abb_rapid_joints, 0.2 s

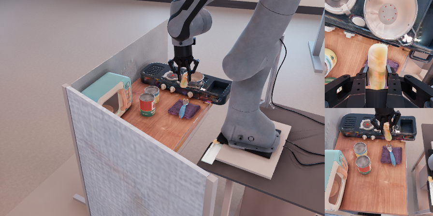R joints -14 -16 -8 -164 -1 140 7, 293 -105 120, -14 8 -99, -95 -31 11, 27. Camera -233 1043 864, 39 -71 -58, -88 -48 0
MoveAbsJ [-13.7,-15.9,-7.5,-164.4,-0.8,139.7,7.1], vmax, fine, tool0;
g_MoveTo 26.9;

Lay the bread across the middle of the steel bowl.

MoveAbsJ [-16.1,-14.2,-10.0,-161.7,-2.4,138.4,3.6], vmax, fine, tool0;
g_MoveTo 0.0;
